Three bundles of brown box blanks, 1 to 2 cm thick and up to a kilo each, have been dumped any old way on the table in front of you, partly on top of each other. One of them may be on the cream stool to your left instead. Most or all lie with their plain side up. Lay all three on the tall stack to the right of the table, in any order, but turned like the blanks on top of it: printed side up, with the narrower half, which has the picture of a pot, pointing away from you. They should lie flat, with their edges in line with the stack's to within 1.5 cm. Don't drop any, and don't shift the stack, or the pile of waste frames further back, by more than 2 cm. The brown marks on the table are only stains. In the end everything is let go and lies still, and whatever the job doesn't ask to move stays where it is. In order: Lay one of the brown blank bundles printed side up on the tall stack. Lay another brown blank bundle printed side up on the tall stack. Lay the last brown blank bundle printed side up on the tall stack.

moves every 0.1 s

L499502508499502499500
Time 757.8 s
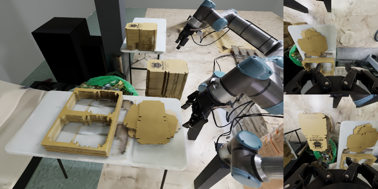C545 R558636503453588506491501400088 L537633343452587508487502401087

L497505516499504499500
L494511535497509497500
L491517551495513496500
L488524571493518495500
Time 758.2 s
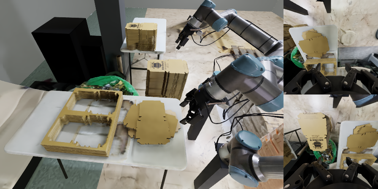C545 R558636503453588506491501400088 L536635350454588509480500402087

L486530586492522494500
L485536595491525493500
L484540601490527493500
L484543602490528492500
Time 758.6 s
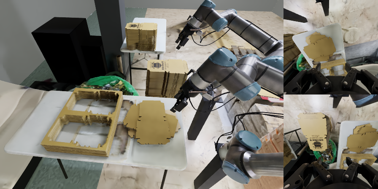C545 R558636503453588506491501400088 L532644372461591511462495408087

L484546603490529492500
L484550601490529492500
L485553600491530492500
L485557598491530492500
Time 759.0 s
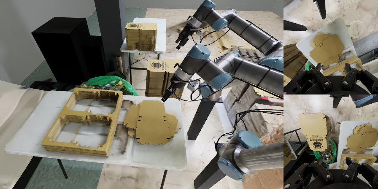C545 R558636503453588506491501400088 L528655396470595511440491421087

L485561596491531492500
L485565593491531493500
L485568591491531493500
L485572588491532493500
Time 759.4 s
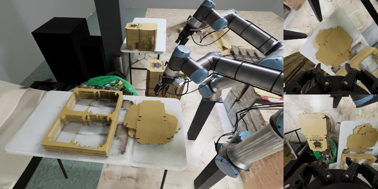C545 R558636503453588506491501400088 L525671418479597511421490439087

L485575586491532492500
L485579582491532492500
L486582579491532492500
L487582573492531492500
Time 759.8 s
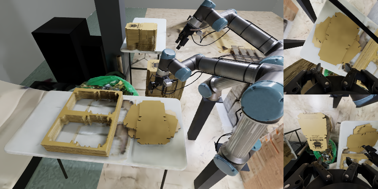C545 R558636503453588506491501400088 L521689438488599507407492463087

L487582568493530492500
L489578560493528493500
L489575554494526493500
L491567546495522494500
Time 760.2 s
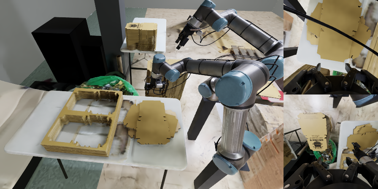C545 R558636503453588506491501400088 L518708453496600503401496486087

L492559539496520495500
L494547530497515496500
L496536523497512497500
L497524516498508498500
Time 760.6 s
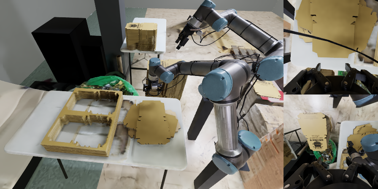C545 R558636503453588506491501400088 L516720461499600501400499500087

L499515510499505499500
L500508506
L500504503
L500502502
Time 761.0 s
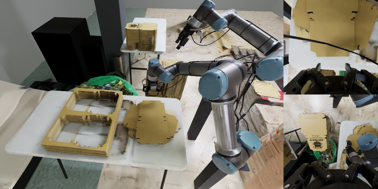C545 R558636503453588506491501400088 L516722462500600500400500503087

L500501502
hold
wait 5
L499508498
L498515498
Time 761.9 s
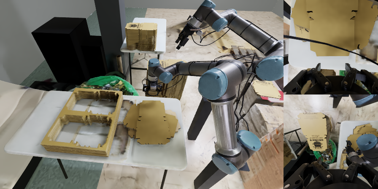C545 R558636503453588506491501400088 L516723463500600500400500504087

L497530497
L496543495
L496550495
L497554495
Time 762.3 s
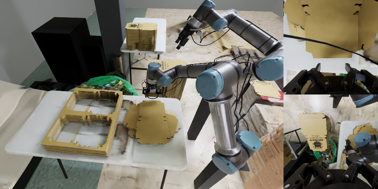C545 R558636503453588506491501400088 L515731463500600500400500504087

L498546493
L499538490
L499526482
L499517474
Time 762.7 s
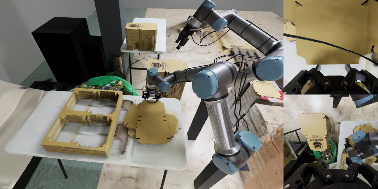C545 R558636503453588506491501400088 L515741461500600500400500504087

L499510465
L499505457
L498501453
L498499451
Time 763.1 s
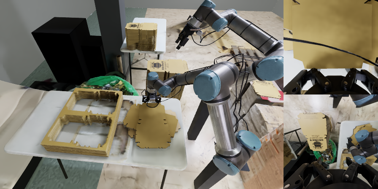C545 R558636503453588506491501400088 L515743452500600500400500504087

L498498451
L498498452
L499498451500501500500
L500499449499502500500
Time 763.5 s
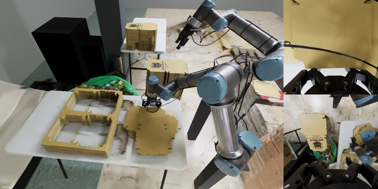C545 R558636503453588506491501400088 L515743441500600500400500504087

L501499445499504500500
L502499442499505500500
L503500439499506500500
L504499438500506500500
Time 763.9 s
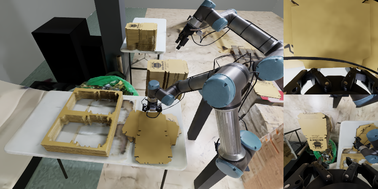C545 R558636503453588506491501400088 L515743428500600500400500508087

L504500442500506500500
L504499447500505500500
L503499459500504500500
L502500469
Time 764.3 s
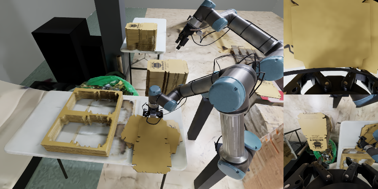C545 R558636503453588506491501400088 L516743416500600500401500513087

L501499481
L501498490
L501487498
L502476504
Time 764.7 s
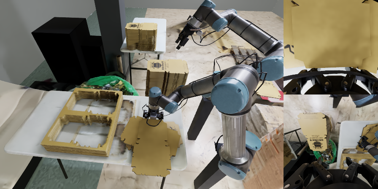C545 R558636503453588506491501400088 L516742413501600500401501514087

L501457500499498497500
L500441495500496495500
L498433471501490487478
L495431447502484479478
